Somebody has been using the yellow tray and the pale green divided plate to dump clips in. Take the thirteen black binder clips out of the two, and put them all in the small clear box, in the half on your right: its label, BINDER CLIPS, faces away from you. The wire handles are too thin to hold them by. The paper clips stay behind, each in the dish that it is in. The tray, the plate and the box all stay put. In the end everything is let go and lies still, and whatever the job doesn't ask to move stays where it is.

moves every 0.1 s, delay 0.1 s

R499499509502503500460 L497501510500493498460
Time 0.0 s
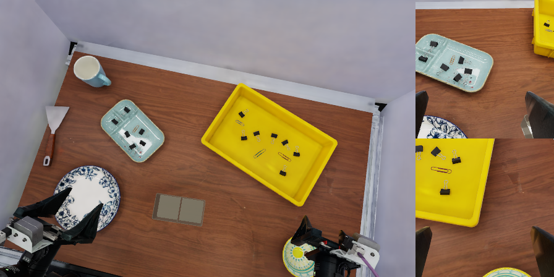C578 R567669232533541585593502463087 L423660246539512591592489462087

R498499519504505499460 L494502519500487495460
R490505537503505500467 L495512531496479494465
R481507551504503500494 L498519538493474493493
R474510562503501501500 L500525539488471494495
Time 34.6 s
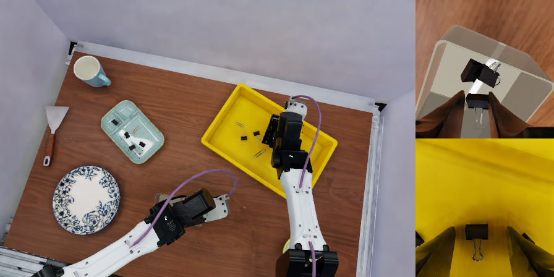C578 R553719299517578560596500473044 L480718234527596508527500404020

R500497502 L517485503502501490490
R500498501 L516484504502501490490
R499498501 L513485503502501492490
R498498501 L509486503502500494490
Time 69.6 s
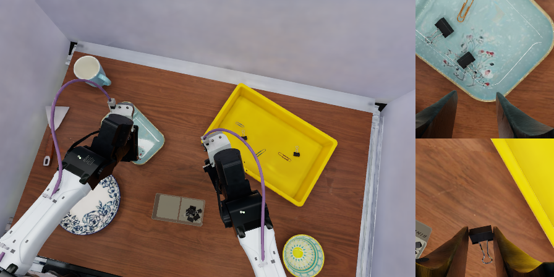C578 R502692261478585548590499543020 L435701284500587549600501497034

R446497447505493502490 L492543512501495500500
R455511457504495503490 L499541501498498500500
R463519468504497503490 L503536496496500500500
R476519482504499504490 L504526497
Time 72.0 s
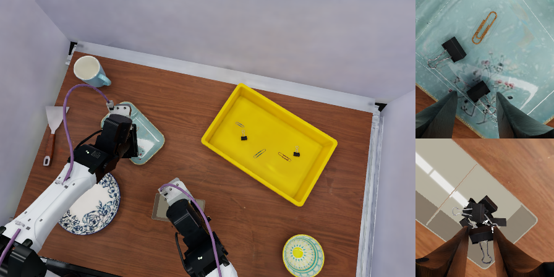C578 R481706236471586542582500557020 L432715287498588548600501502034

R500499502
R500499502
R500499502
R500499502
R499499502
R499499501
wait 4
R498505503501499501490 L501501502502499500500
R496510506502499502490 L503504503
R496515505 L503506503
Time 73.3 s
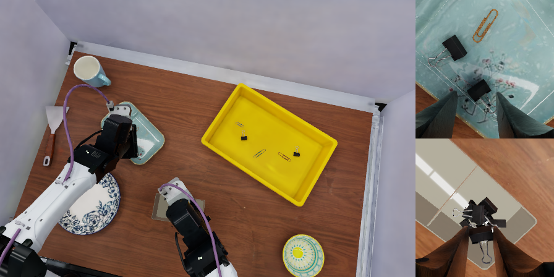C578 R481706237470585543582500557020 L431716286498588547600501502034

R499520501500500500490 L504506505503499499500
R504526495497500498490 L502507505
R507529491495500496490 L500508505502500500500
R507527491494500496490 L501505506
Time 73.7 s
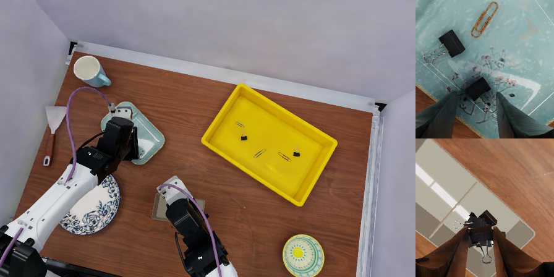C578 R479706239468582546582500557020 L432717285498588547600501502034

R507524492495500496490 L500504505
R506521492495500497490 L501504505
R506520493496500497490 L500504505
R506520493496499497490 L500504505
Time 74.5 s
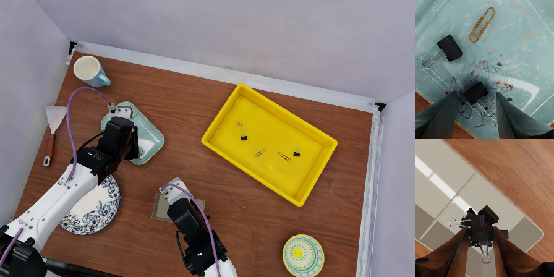C578 R481712237470585543582500557020 L432717286499587548600500502034

L499505500
L499505499
L499503499
hold
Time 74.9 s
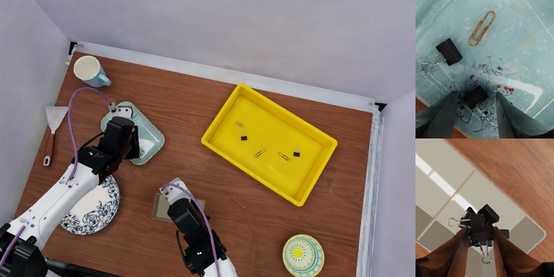C578 R481713236471586542582500557020 L432718287499587549600500502034

hold
hold
R500498500500500500514 L500501499499500500467
R499498500500500500510 L499501499499500500467
R499498500500500500509 L500501499499500500478
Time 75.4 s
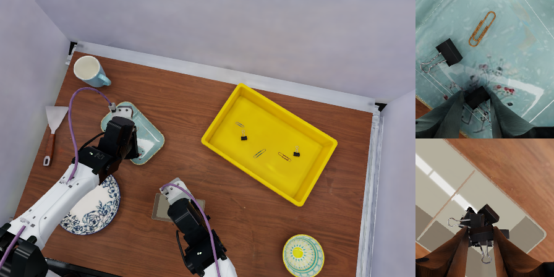C578 R481713236471586542582500557025 L432718287498587549600500502023

R500498500 L500500499499500500478
R504488496498500499500 L501500499499500500478
R509479492497500497500
R516467502496503497517 L498481496
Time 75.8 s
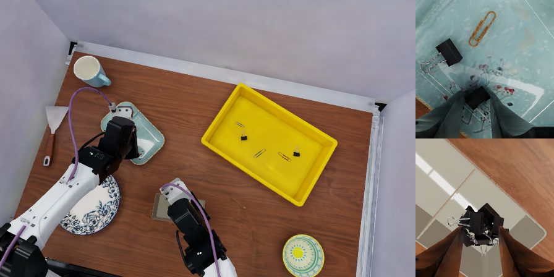C578 R481713236471587541582500557030 L432718287498587549600501502023

R522455513498506498517 L497463493
R534453539502514500513 L498447489501499500490
R545459556504520501500 L500433490504499499490
R555475566504526499500 L507420483506498499490
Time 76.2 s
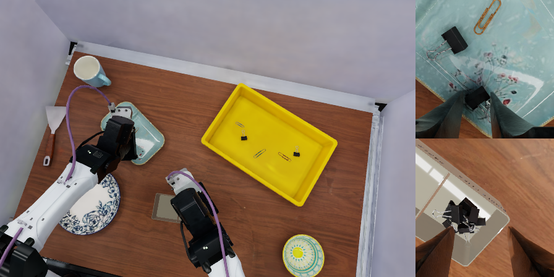C578 R487702243475587543587500550046 L431715284496590544600503502023

R560491570502531498500 L514414476507498500490
R562506568498533497500 L524417464503499501490
R561511565497534497500 L527422455499500502490
R557512567500531499500 L529422452498501502490
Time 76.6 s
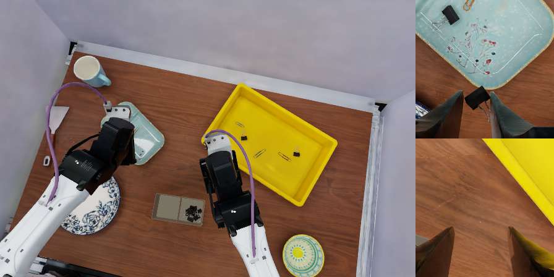C578 R506697267489585552597499522046 L438694278497588548600504499023

R553514568502529499500 L528420450499501502490
R544521562504523500500 L531425449501500500490
R536527557506519501500 L535435449502500500490
R524533537504511501500 L541456446502499499490
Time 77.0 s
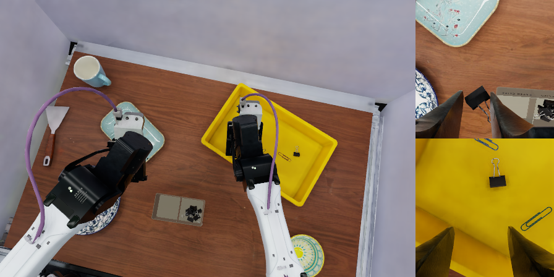C578 R522702290503583556600499496046 L452670266502586551600503492023

R515532527504506501500 L546473446502499499490
R505524517504502500500 L552488448503500497490
R501519512504501500500 L557492454505500494490
R500516507 L553499464507500490490
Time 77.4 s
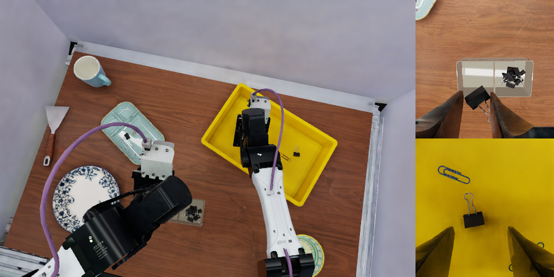C578 R528713297507582556599499489046 L471662249507585552599501485023

R501519501500501500500 L548504472508500487490
R498518498498500500500 L536523484507501487490
R494517497498499501500 L529535493508502487490
R494514497 L520549500506503488490
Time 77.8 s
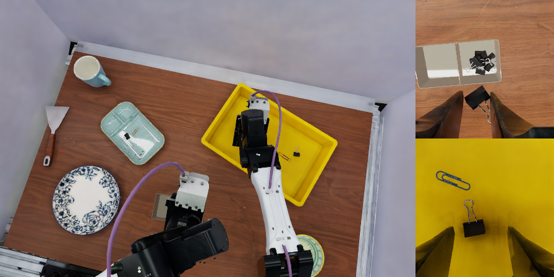C578 R528716297507582557599500489046 L484674237511585552597501478023

R495512498 L520558503504505489490
R496509499 L517556504502504491490
R496507500 L514551501500504493490
R496507499 L514535501500503493490
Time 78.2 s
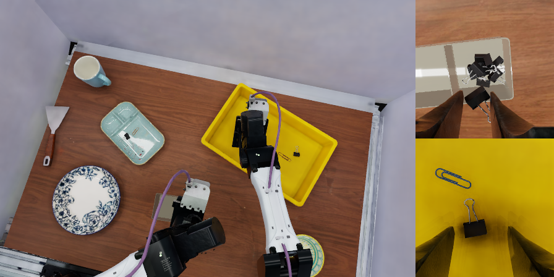C578 R527718297506583556599500490046 L483697235510586550597503475023

R497507499 L511529501500502494490
R497507499 L508523501500501496490
R497506499 L505518500
R497504499 L502511501501500498490
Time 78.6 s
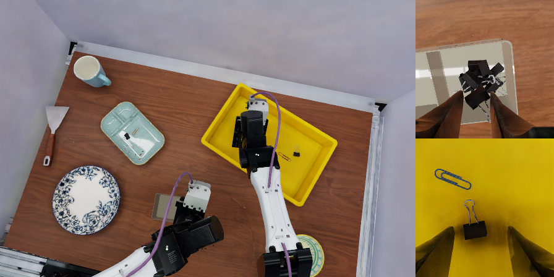C578 R527719297506583556599500490046 L483708235512586549596502473023

R497502499 L500508502501498499490
R497500500 L500503503
R498499499 L501501503
L501499502
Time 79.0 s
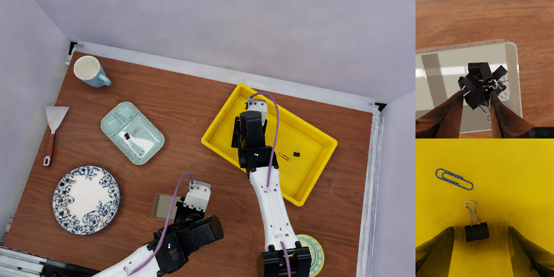C578 R527720297506583556600500490046 L483711234511587549596503473023

L501497502501499497490
L501497502501499498490
L501497502
L501496502
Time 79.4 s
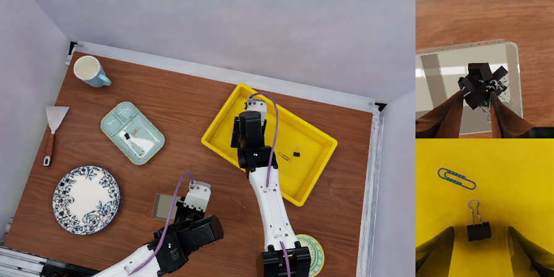C578 R526720297505583556600500490046 L483712234511587549596503473023

L501496502
L501497502
L500497502
L500497501
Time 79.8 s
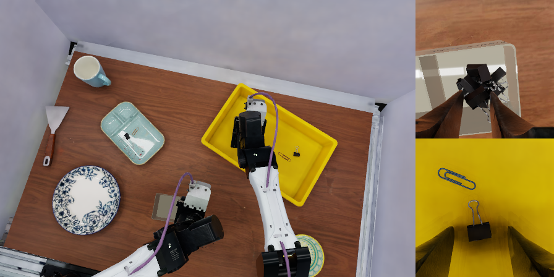C578 R526720297505583556599500490046 L483712235511586549596502473023

L499497501
L499497501
L499497501
R501500499500500500460 L500496501501499499514
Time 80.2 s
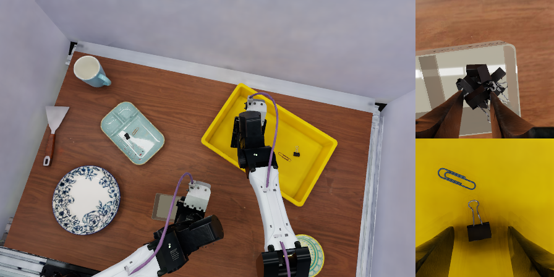C578 R526720297505583556599500490046 L483712235511586549596502474023

R501501499500500500460 L500496501501500499508
R501500499499500500465 L500496501501500499508
R501500499499500500481 L500496501
R501500499499500500481 L495482500500501500500
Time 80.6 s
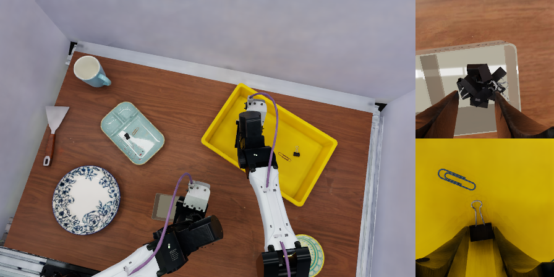C578 R526720297505582556599500490020 L483712235512586550597502474031

R501500499499500500481 L491469499
R501488494497500499490 L488459505498507500500
R501476489495500499490 L489453511497513499500
R493451486498497500490 L484463528498522499515
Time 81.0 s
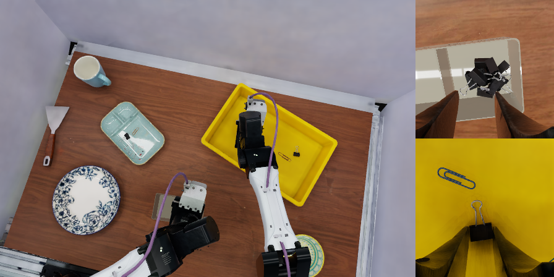C578 R526719296506584555599500490020 L481704236513585550596500473031

R485428489503495501490 L477478539498529500515
R472419479505487502490 L462498547496536504511
R459411469507481503490 L454513551494542506500
R448415456508474503490 L447517550492545506500
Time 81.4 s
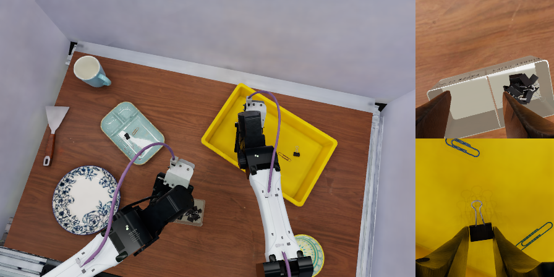C578 R523710290503587550600500494020 L470696250522586546591500458046

R443429445507471502490 L447513549492547504500
R441452436505468501490 L450512549492547502500
R441467434505467500490 L454511551491546501500
R441481433505468501490 L459514554492542500500
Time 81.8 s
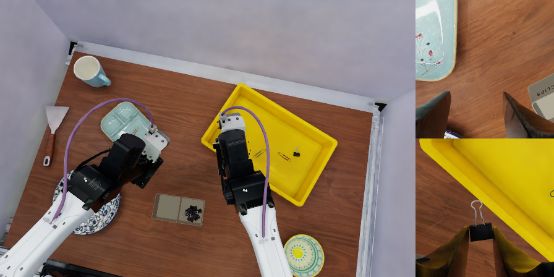C578 R507691272488585551598502520020 L448697270528590534575502433046

R441485436507470502490 L460518554493538498500
R442498444508474503490 L469527549496530497500
R443511451508477503490 L478534544499523496500
R454522467509485503490 L491539528499516496500
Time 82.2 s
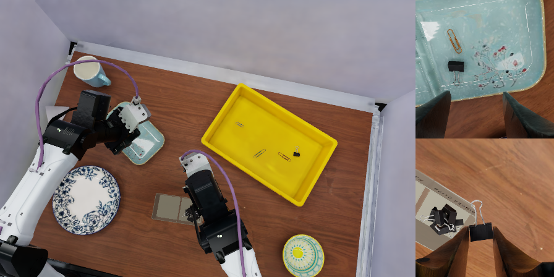C578 R490693247475587543588503547020 L431701292533591526556503418046

R464529481510492503490 L501539519499511495500
R478524496509497503490 L508534510499508495500
R486517506509500503490 L510531506499506494500
R490507513509501504490 L509530500497505494500
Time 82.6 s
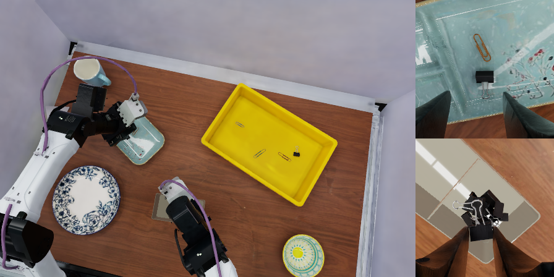C578 R481707235471588538582502557020 L427709298534591524551504414046

R493508512507501502490 L508530496495505495500
R496509508504500501490 L507528495495504497500
R498509507 L507527494494503498500
R498507506 L507524494495503498500
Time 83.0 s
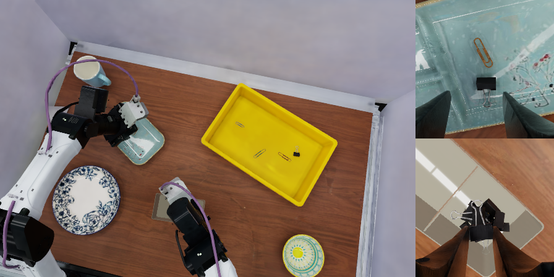C578 R481710236470587540582502557020 L427713298534591524551503414046

R497505506 L507522495495503498500
R496501508 L507520495495503498500
R496500508503499500490 L507518496495503498500
R497500508 L507518496495503498500
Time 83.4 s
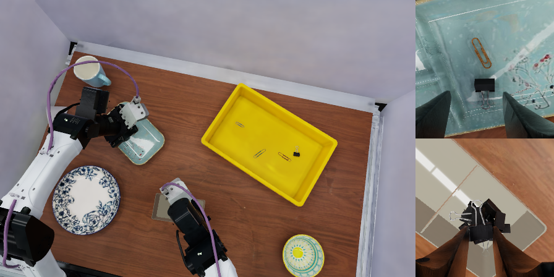C578 R481711235471587540582502557020 L427714297534591523551503414046

R497500508 L507518496495503498500
R496499508 L507515496496503498500
R497497507503500501490 L507507497498503497500
R497495506 L507499499500502497500
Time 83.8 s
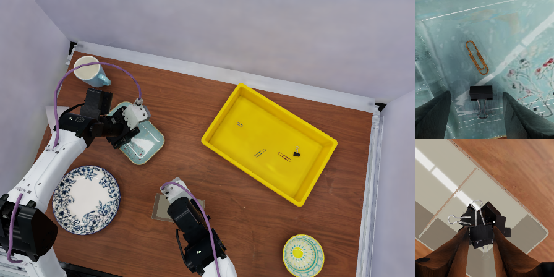C578 R481713236471587540582502557020 L426719296533592519551500414046

R498495505 L507499499500502497500
R499496503 L505499500
R499497502 L502499500
R499498501
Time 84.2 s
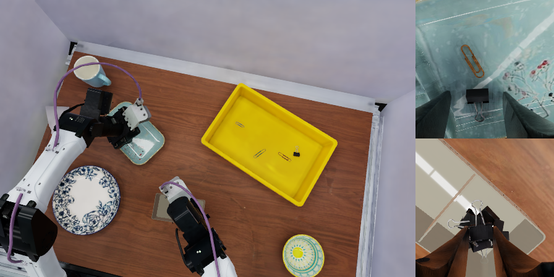C578 R480712237470586542582501557020 L428719296536591519549498413046

hold
hold
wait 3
R498499502 L499500500500500501460
R496498505499500499490 L499501500500500501460
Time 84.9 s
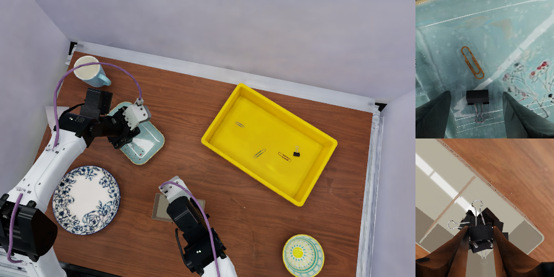C578 R480712237470586542582501557019 L428718296537591519549498413040

R494498508 L499500500500500501467
R494501508499500499490 L499500500500500500482
R498506502 L499500500500500500482
R501509497497500498490 L499500500500500500482
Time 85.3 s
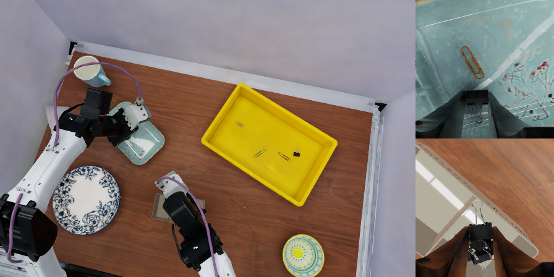C578 R477709241469584544582501557019 L428718296537591519549498413019

R502508496497500498514 L499483496
R502506496498500498508 L499467492499499500490
R502504496498500499507 L497442489501497500490
R502504496 L497418489504494498490
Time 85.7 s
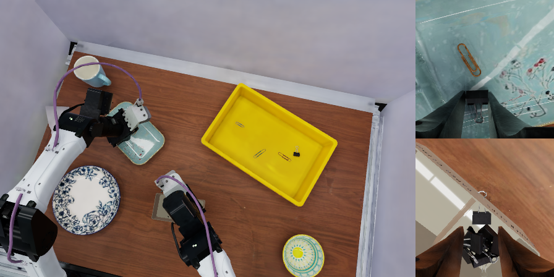C578 R477711242469585544582501557028 L428718295536592517549497413019

R508487489 L494406490504488500490
R514471482 L492404489502483502490
R527467483496504497521 L499410489501481502490
R536464488495509497521 L504421483500480501490
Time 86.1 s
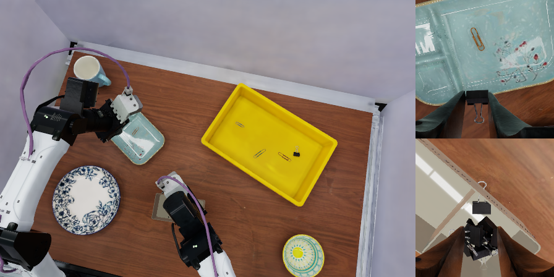C578 R479710239471586541582500557030 L427694297536590526555502417019

R548467506495514500516 L516429474503478498490
R558474520495518502500 L525434469507476495490
R576483530495526501500 L535451457506471493490
R584486535497532500500 L541461450508468492490
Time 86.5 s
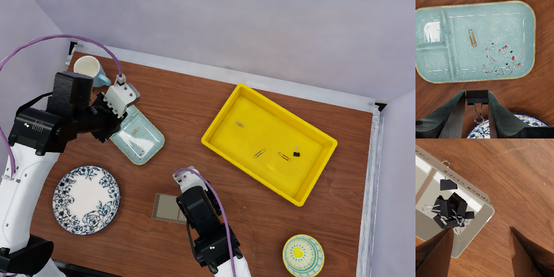C578 R493701243478588542589500546047 L434675292532588535568504426019

R587491535496536499500 L548476444508465491490
R589497535495539497500 L552487445508463490490
R589505533492540497500 L556505450507463490490
R588509529490541498500 L557519455507463489490
